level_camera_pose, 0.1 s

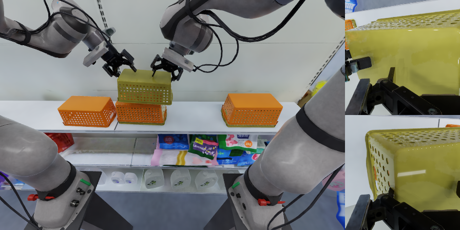R -63 371 642, -49 87 2, -87 -49 2, 88. L -217 347 645, 53 85 1, -85 53 8, 88. Camera 643, -1 69 72, 100 1 0
R484593411451587502413451502088 L446587411553585501415553508088

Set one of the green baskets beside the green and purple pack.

R490588410446584503416446499088 L464588411554584500416554506088
